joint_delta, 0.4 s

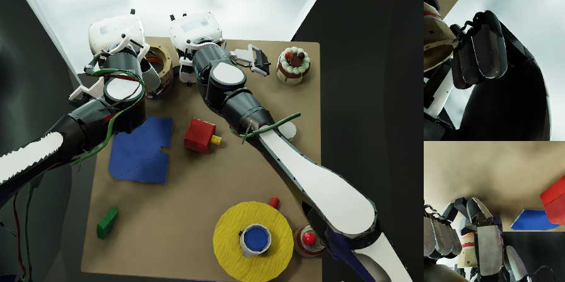R joints -19 -118 126 -68 -13 13, 612 62 6, -12 63 -76, -98 -20 -1, 15, tips 44 93 64, 45 52 70, 22 75 5, 35 74 -9, 46 75 -28. L joints 18 -83 82 74 55 -38, 576 137 67, 26 -61 -75, 92 39 0, 77, tips 34 -125 75, 37 -22 79, 22 -73 14, 36 -74 -2, 50 -73 -16. Camera 174 10 870, 31 -1 -95, 5 -100 3

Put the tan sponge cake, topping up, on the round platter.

R499502499489496515558t499516503i501485504 L500500500500499500455t500500500
